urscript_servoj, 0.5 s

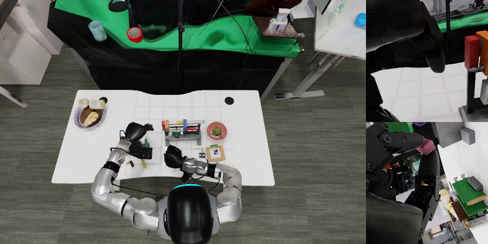R joints -39 -26 75 1 -103 6 3, 297 43 95, 80 -9 -59, 0 99 -15, 9, tips -8 79 125, 2 98 123, -44 50 62. L joints -50 71 -63 10 2 -11 9, 349 164 187, 9 -26 -96, -70 68 -24, 73, tips -18 -43 127, -21 -129 126, -52 -47 58. Camera 1 3 1077, 42 -2 -91, -8 -100 -2
servoj([-0.6731, -0.4475, 1.3163, 0.0213, -1.8014, 0.1126, 0.0593]) # right
rq_move(232) # right
set_thumb([-0.008, 0.079, 0.125]) # right
set_index([0.002, 0.098, 0.123]) # right
set_middle([-0.044, 0.050, 0.062]) # right
servoj([-0.8663, 1.2374, -1.1077, 0.1743, 0.0294, -0.1867, 0.1549]) # left
rq_move(68) # left
set_thumb([-0.018, -0.043, 0.127]) # left
set_index([-0.021, -0.129, 0.126]) # left
set_middle([-0.052, -0.047, 0.058]) # left

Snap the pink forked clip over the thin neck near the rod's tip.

servoj([-0.9011, -0.3762, 1.3214, 0.0751, -1.6764, 0.1831, 0.0523]) # right
rq_move(255) # right
set_index([0.002, 0.099, 0.123]) # right
rq_move(54) # left
